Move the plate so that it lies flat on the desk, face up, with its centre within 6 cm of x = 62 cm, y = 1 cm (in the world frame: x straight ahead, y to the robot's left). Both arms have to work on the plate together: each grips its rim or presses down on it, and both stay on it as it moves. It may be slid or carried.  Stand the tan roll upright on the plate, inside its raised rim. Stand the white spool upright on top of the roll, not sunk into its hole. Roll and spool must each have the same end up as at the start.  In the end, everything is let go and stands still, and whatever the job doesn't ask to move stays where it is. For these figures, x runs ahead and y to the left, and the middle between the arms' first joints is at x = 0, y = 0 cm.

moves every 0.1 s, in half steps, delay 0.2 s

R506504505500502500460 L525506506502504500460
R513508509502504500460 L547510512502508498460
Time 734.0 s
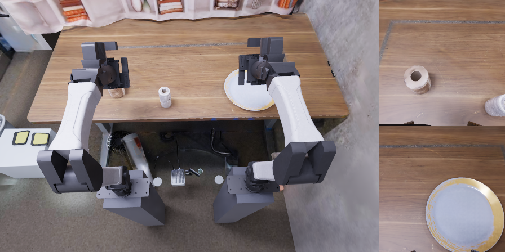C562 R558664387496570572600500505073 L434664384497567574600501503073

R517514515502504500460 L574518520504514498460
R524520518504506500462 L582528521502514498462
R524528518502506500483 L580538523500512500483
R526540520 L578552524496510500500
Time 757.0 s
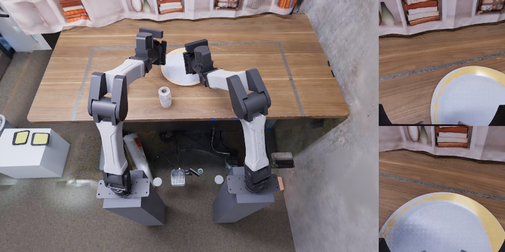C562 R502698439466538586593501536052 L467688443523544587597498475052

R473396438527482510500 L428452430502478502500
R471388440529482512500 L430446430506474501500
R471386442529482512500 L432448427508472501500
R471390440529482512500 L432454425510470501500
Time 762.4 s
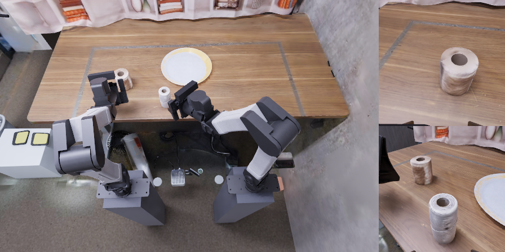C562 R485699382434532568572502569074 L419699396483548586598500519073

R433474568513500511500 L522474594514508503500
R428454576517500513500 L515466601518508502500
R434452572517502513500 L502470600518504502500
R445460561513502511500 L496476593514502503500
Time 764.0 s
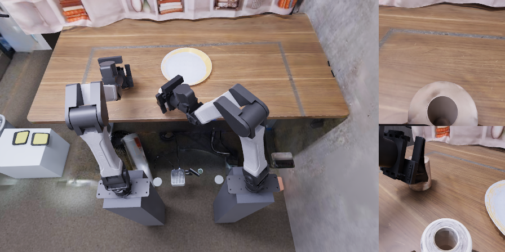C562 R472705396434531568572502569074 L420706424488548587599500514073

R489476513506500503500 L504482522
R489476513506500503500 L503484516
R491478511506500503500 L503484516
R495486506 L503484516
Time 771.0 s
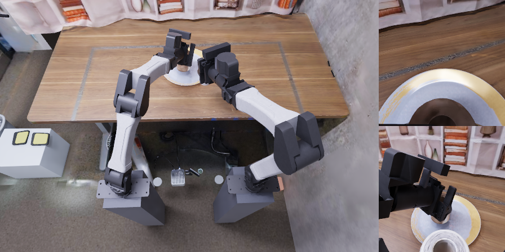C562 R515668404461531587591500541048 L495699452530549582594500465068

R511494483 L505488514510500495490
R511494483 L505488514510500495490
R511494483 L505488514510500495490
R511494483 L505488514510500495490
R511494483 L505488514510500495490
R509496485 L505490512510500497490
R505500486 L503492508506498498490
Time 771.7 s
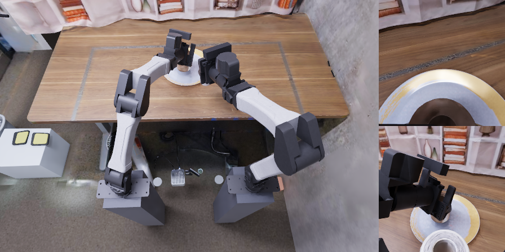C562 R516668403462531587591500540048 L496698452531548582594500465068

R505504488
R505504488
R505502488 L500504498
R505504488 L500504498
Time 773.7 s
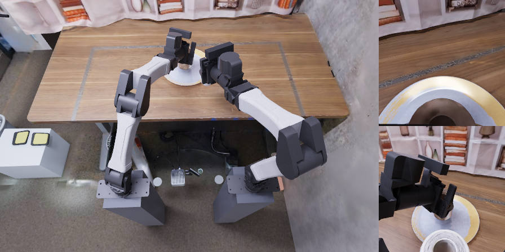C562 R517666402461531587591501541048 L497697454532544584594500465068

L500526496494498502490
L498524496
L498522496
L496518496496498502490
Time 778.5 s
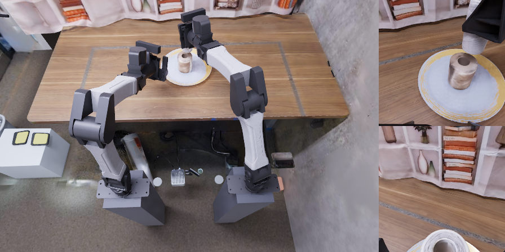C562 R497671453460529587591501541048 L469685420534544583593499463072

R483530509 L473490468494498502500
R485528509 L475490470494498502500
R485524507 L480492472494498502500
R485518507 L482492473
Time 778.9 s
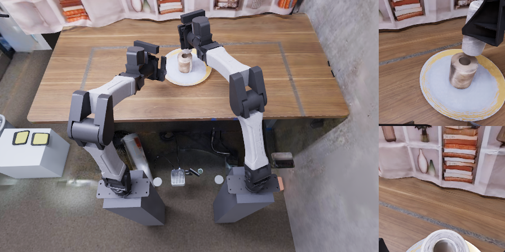C562 R496672454460529587591501542048 L468684419534544583593499463072

R485514507 L482492473
R485512507 L482490473
R485512507 L482490475
R484514505 L482490475
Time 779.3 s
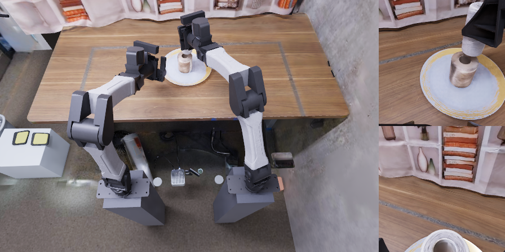C562 R496673454460530587591501542048 L467685419534545583593499463072

R484514505 L482490475
R484514505 L482490475
R486514505 L482490475
R486514505 L484490479
R488514505 L486496481
R490512505 L488500481
R493510507 L489500483
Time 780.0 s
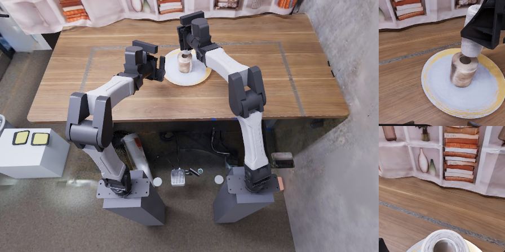C562 R496674454460529587591501542048 L467683418533545583593499463072

R493510507 L489498483
R493510507 L489498483
R492508505 L489498483
R492506505 L489498483
R494506504 L489498483
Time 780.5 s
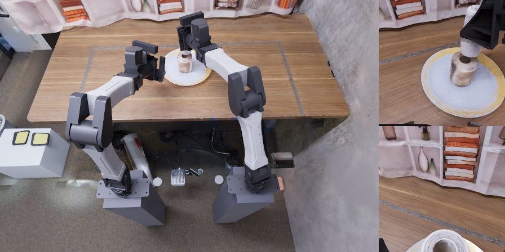C562 R495674454460529587591501542048 L467684418533545583593499463072

R494504504 L489496487
R494504504 L491498491
R496504502 L491498491
R496504502 L493498491
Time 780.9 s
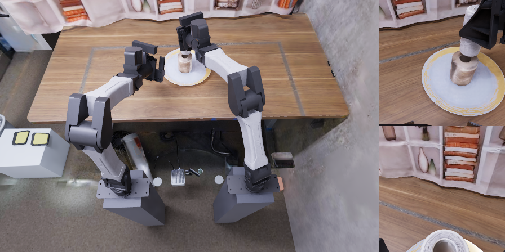C562 R495674454460529587591501541048 L466683417533546583593499463072

R496504502 L493498491
R496504502 L493498491
R496504502 L493498491
R496510502 L493498491
R496516502498502500490 L493498491
R496520500 L493498493
R496524500 L496498494
R496524498496502498490
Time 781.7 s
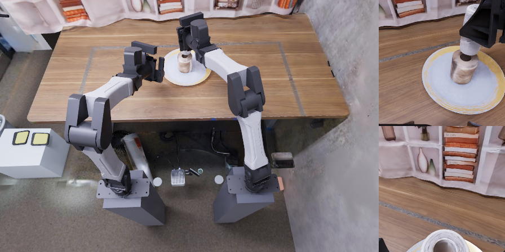C562 R495675455460528587591500541048 L466683416533546582593499464072

R496520500
R496522500
R496524500496500500490
R498522500
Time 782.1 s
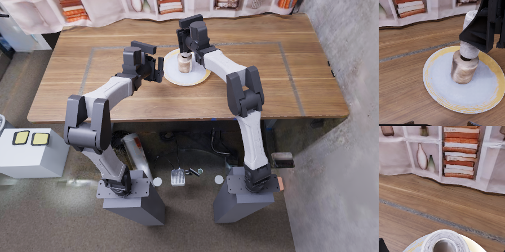C562 R495678455461530587591500541048 L465683416533546582593499464072

R498524502
R496524502496500500490
R496522502
R498524502496500498490
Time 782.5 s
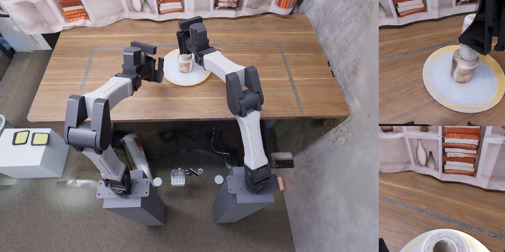C562 R495680454461531587591500541048 L465683416533547582593499464072

R498530500494500499490
R498534500494500499490
R500500500500500500490
hold
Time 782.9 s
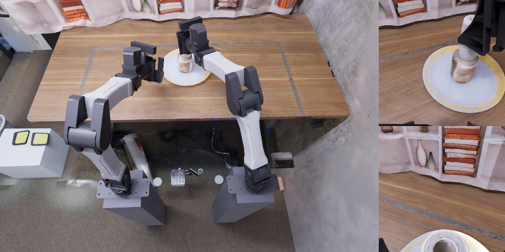C562 R495680455461530587591500541048 L465683416533547582593499464072

hold
hold
R500502500498500500527
R500502500498500500527
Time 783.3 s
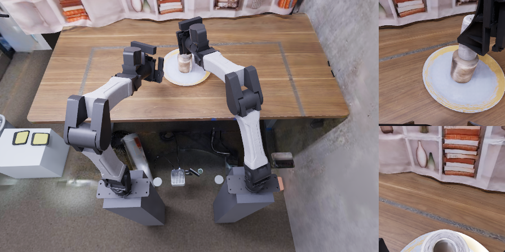C562 R495680455461530587591500541048 L465683416533547582593499464072

R507498483498500500525
R513496469498500500506
R525488442
R534456425
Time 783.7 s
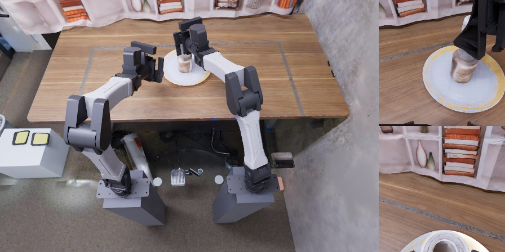C562 R495682454461531587591500541075 L465683416533547582593499464072

R525418444513500507500
R522384452521500510500
R524380450521500510500
R529398435515500507500
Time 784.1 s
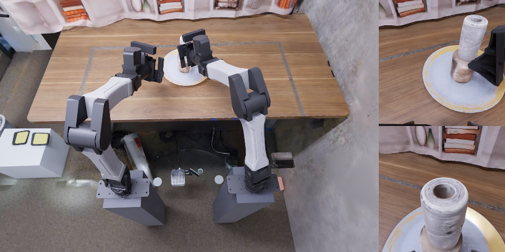C562 R500688443462539584591500541074 L465683416533547582593499464072

R531388433510500505500
R531372435508500505500
R526368446506500503500
R524382448
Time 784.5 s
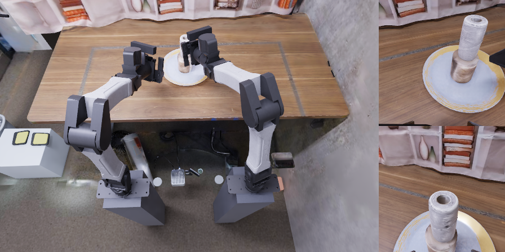C562 R503675435461532587591500541074 L465683416533547582593499464072

R519430462494500499500
R514466475492500497500
R510486481490500497500
R511488483492500497500
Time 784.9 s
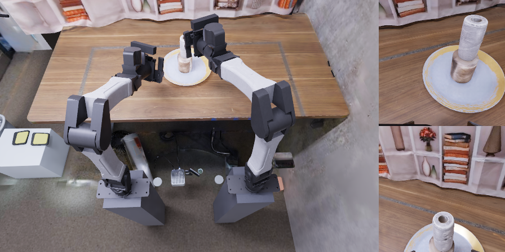C562 R505659430461526588591500541074 L465683416533547582593499464072

R509480485
R507476487
R507472489
R507472489
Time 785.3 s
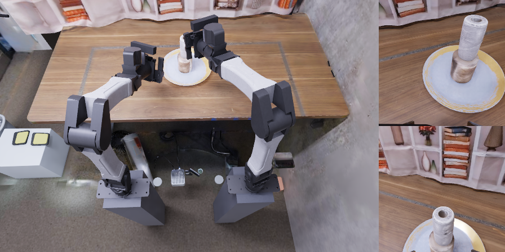C562 R506661429461530587591500541074 L465683416533547582593499464072

R507472489
R507472489
R507472489
R507472489
R505472490
R505472492
R504476496
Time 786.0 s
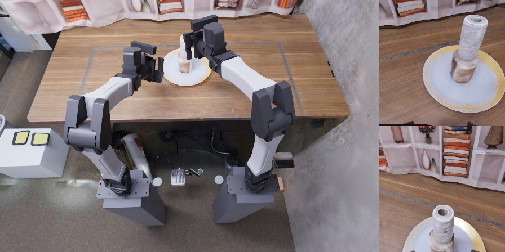C562 R506661429461531587591500541074 L465683416533547582593499464072

R504484498
R502490498
R502492498
R502492498
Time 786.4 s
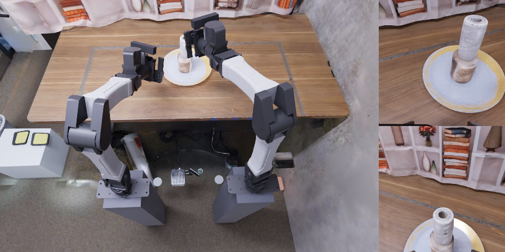C562 R506658428461530587591500541074 L465683416533547582593499464072

R502490498
R502490500
R502490498
R502490498
R502490498
R502490500
R502490498
R502490498
R502490500
R502490500
R502490500
R502490498
R502490500
R502490498
R502492498
R500492498
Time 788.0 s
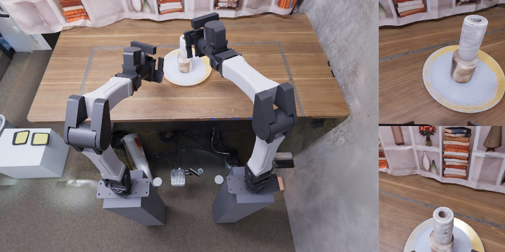C562 R506658428461531587591500541074 L465683416533547582593499464072

done
